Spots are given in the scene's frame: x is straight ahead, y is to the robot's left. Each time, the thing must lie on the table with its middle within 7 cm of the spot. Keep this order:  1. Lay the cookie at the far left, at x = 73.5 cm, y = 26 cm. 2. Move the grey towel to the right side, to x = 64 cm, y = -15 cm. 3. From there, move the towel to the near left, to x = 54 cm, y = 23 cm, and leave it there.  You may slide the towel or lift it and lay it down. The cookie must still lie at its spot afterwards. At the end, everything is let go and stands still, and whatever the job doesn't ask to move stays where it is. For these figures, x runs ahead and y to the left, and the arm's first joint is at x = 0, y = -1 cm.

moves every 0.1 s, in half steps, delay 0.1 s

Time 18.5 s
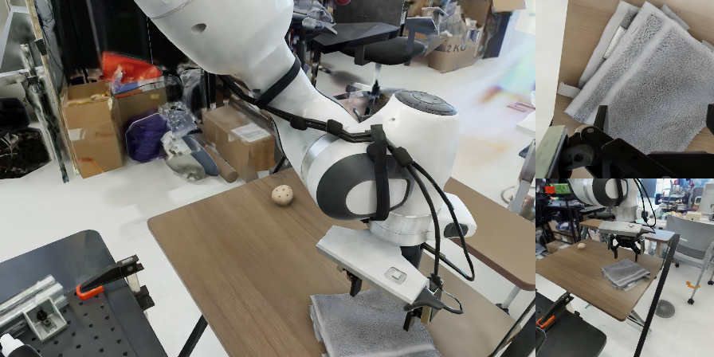C535 R543639360500600500427500569088e455502332

R504502502
R504502502
R504502502
R504502502
R504502502
R504524506
R502544510500496500500
R503568516
R509586520
R515586522502496496500
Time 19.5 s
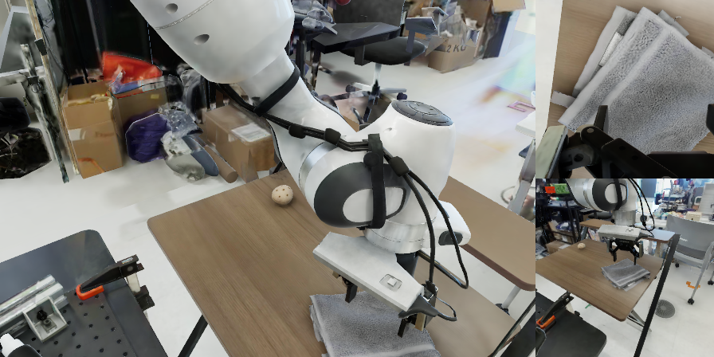C535 R541645360498600499427499568088e456505332

R521578519504496496500
R523564515504498494500
R522552513504498494500
R522540513504498496500
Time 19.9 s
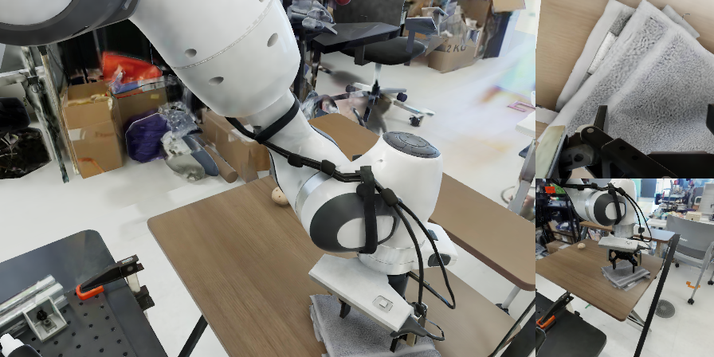C535 R541654360498600498426500567088e458511334

R520532513
R513522520504498496500
R503518526504498496500
R483518541
